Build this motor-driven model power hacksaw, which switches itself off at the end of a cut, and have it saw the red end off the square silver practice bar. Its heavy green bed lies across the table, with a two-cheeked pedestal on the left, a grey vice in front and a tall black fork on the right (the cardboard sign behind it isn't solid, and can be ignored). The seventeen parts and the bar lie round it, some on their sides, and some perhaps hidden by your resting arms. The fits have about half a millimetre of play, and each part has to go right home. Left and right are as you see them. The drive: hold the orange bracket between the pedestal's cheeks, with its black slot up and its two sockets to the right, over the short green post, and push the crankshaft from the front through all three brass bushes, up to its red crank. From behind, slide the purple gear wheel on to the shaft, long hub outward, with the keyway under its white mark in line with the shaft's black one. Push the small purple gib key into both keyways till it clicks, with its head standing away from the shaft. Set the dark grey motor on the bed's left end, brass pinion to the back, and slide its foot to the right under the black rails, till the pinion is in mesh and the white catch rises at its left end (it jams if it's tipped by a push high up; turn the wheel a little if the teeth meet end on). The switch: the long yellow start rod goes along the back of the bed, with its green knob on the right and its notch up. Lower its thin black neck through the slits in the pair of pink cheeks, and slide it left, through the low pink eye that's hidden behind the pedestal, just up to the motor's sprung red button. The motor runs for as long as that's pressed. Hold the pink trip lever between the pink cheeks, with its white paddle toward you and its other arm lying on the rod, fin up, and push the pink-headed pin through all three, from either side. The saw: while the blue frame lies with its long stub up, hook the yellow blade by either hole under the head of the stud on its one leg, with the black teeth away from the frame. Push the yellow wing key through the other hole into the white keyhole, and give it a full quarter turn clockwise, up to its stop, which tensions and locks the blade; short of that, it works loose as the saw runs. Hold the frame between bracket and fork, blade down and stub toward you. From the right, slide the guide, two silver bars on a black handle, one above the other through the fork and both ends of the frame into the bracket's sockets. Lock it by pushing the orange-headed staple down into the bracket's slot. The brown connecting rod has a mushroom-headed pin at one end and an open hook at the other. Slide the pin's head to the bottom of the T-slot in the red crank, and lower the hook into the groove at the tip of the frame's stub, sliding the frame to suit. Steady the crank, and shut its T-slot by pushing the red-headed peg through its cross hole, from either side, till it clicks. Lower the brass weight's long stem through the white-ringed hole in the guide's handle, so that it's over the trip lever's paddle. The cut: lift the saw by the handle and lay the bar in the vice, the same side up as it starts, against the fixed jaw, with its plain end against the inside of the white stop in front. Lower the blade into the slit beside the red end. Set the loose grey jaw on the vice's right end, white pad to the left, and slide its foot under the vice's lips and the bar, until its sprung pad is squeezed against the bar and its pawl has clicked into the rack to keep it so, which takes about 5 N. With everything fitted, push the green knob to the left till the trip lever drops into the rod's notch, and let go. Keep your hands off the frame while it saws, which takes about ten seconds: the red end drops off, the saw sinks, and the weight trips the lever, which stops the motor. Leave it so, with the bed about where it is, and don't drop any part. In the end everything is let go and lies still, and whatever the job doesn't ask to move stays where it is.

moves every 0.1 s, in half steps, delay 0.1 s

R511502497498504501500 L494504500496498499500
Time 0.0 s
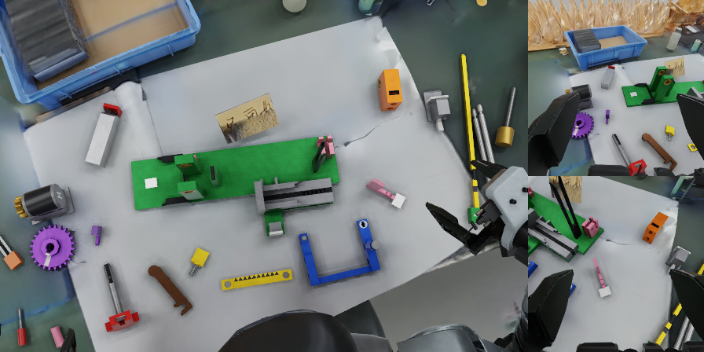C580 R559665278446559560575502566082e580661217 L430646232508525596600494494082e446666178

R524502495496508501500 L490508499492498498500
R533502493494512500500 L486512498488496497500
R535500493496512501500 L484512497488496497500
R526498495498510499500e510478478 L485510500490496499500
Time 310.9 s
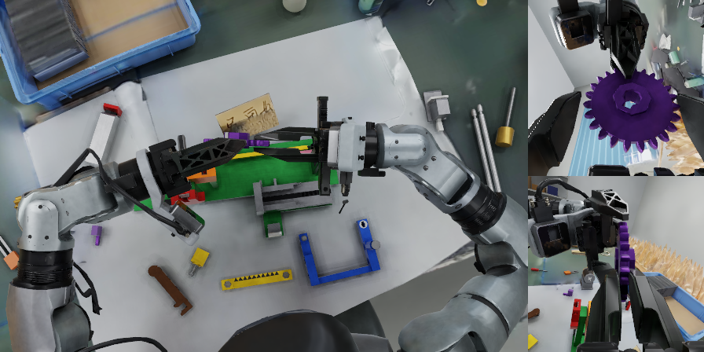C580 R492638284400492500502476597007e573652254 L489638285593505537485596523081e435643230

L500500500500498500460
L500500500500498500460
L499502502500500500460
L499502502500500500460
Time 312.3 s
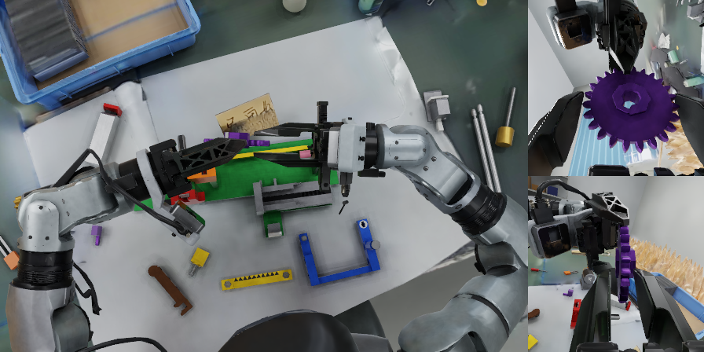C580 R492638284400492500502476597018e574652254 L489639285593506537484596523076e435643230

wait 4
R506500500
R513502499
R517500499
R515498498
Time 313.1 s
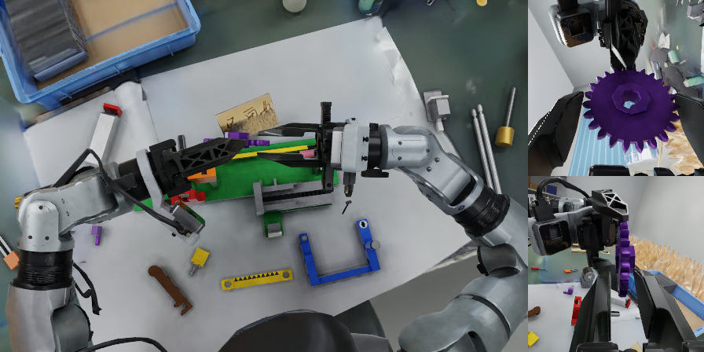C580 R493639284400492501503477597018e574652253 L489639285593506537484596524076e435643230

R513496499
R513498499
R510498501
R510498501
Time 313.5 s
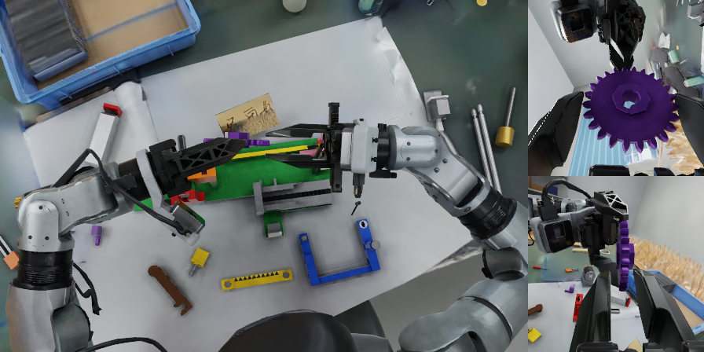C580 R496639284400492501502476597018e576651252 L489639285593506537485596524076e435643230

R510498501
R510500501
R510500501
R510500501
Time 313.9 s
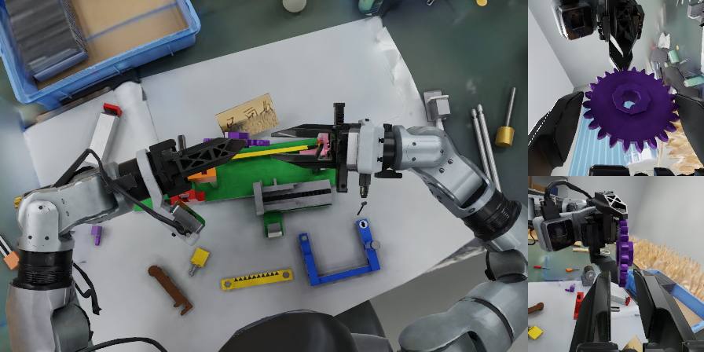C580 R497639284400492501502476597018e577651251 L489639285593506537485596524076e435643230

R510500501
R510500501
R510498501
R510498501
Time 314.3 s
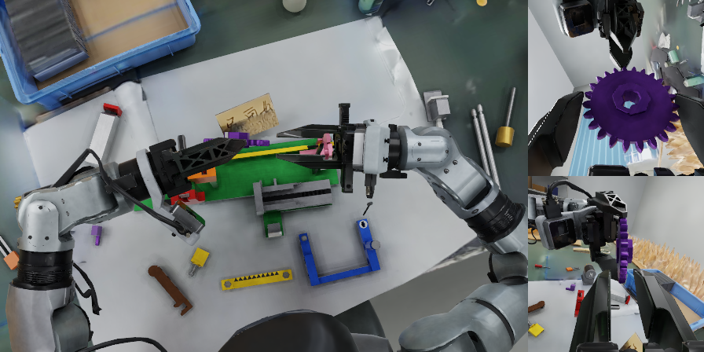C580 R499639284400492501502476597018e577651250 L489639285593506537485596524076e435643230

R510500501
R510500501
R506500502
hold
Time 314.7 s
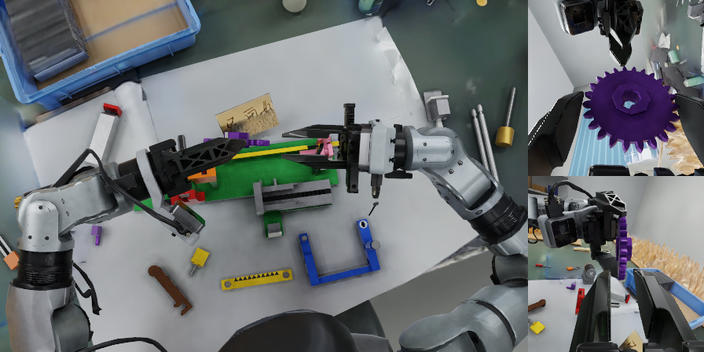C580 R500639284400492501502476597018e578651249 L489639285593506537485596524076e435643230

hold
hold
R505496489496502499482 L498502506499498504490
R508494479494504498482 L498502514497496510490
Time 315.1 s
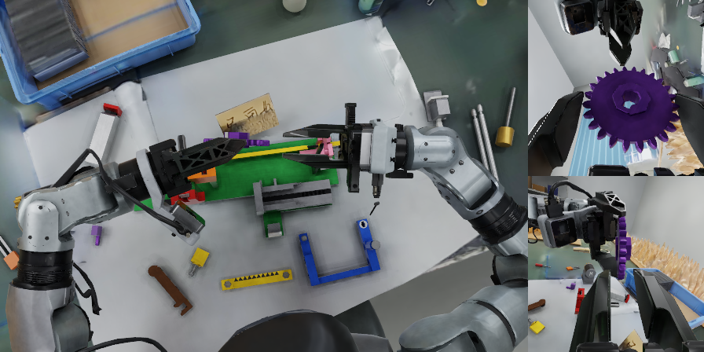C580 R501639284400492501503477597006e579650248 L489639285592506538484596523076e435642230

R509492469492504500494 L497502518496494513490
R506488473494504500500 L497504516494496513490
R498500479492508500500 L493514519494496515490
R492514483488510499500 L492520521493494517490
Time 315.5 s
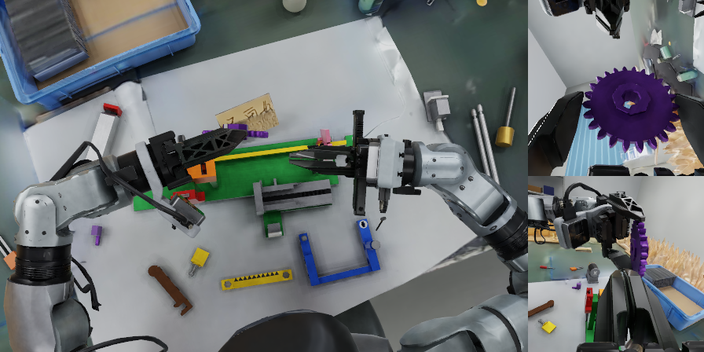C580 R502639279400493504506481598000e582648245 L489639288591513540478595521076e436640231

R488524484486512498500 L490526522492494521490
R489524487486510498500 L492526521493494519490
R487526488488510497500 L491522516495494517490
R484532491487508494500 L490524514495494517490
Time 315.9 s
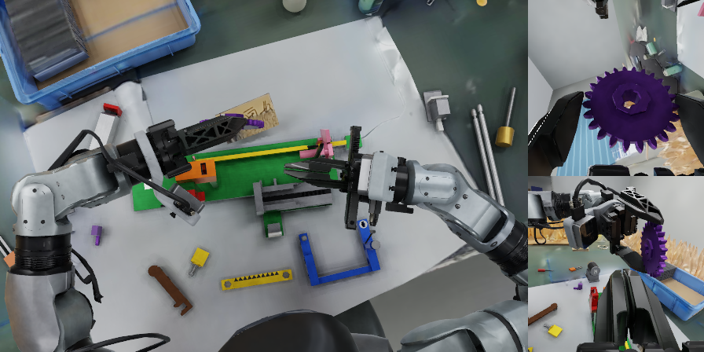C580 R501642277401494512513489599000e583648242 L487642292587523542467593516076e438638234

R482536491487508494500 L490522514495496517490
R482538489487508494500 L489520516495496517490
R482536489489508495500 L490522514495496517490
R484536489490508493500 L488522511495496517490
